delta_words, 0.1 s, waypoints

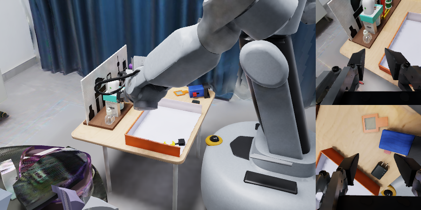R 146 644 1320, -27 96 2, 94 26 24, 59. L -109 543 933, -26 59 76, 96 18 20, 34. Camera 756, -1 51 86, 100 1 0

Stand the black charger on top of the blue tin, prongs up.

R down 10 near 10 tipnear 3 cw 4 tipright 2 open 1 L right 1 down 1 tipaway 0 open 1
